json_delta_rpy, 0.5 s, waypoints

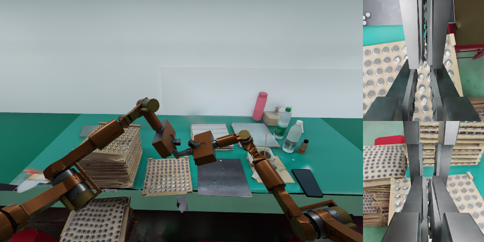R 738 2 196, 7 90 -42, 100 -7 0, 0. L 741 24 185, -4 -46 -89, -100 8 1, 7. Base. Camera 158 0 742, 84 0 -54, 1 -100 0

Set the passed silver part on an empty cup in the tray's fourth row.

{"right": {"rotation": {"roll": -0.1, "pitch": -0.4, "yaw": 0.2}}, "left": {"position": {"x": -0.2, "y": 0.5, "z": 0.0}, "rotation": {"roll": -0.3, "pitch": -0.3, "yaw": -0.4}, "grip": 0.00}}
